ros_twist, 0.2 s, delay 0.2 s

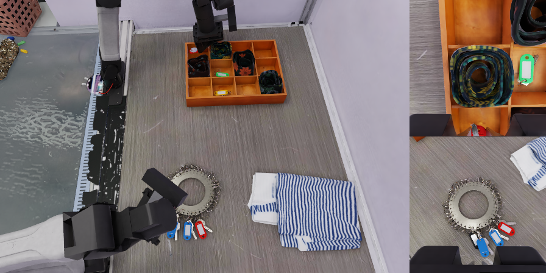R 191 -231 139, 37 42 -83, 74 -67 -1, 10. L 325 390 65, 18 0 -98, -5 -100 -1, 18. Camera 291 -361 832, 3 45 -89, 100 -7 0

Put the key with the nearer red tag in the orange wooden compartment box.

right_twist: {linear: {x: 0.000, y: 0.000, z: 0.000}, angular: {x: 0.00, y: 0.00, z: 0.00}}
right_gripper: {position: 0.012}
left_twist: {linear: {x: -0.001, y: -0.002, z: -0.029}, angular: {x: 0.00, y: 0.00, z: 0.00}}
left_gripper: {position: 0.000}
